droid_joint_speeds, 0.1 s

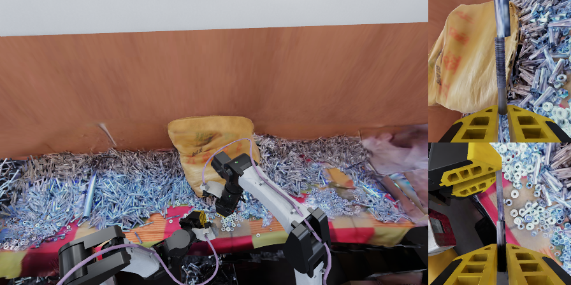R joints 39 115 110 -84 -15 -28, 272 -38 477, -15 20 -97, 90 -37 -22, 8. L joints -57 97 21 62 -32 50, 281 43 421, 90 -39 -20, -37 -42 -83, 7. Camera -63 -19 1189, 69 3 -73, 6 -100 1

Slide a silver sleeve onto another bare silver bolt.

[0.01, 0.04, 0.09, -0.03, -0.01, 0.00, 1.00, 0.02, 0.00, 0.00, 0.02, 0.02, 0.00, 1.00]
